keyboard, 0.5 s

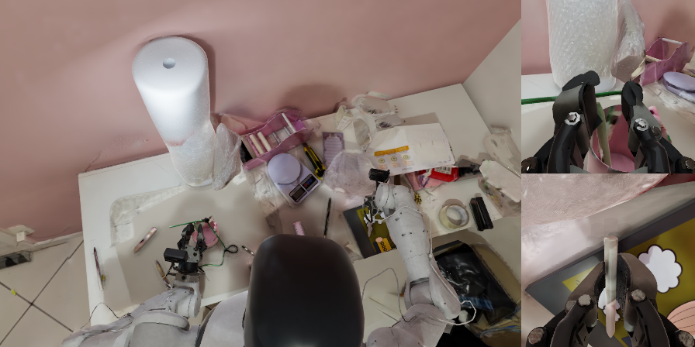R 450 1279 402, 4 98 20, 98 0 -18, 10. L -194 1158 288, 12 -24 96, 98 -12 -16, 21. Camera 1303, 2 92 38, 100 -2 0

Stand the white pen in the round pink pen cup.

R> a9 r15 s1 i2 q2 x10 L> a4 r10 s12 k2 e1 j1
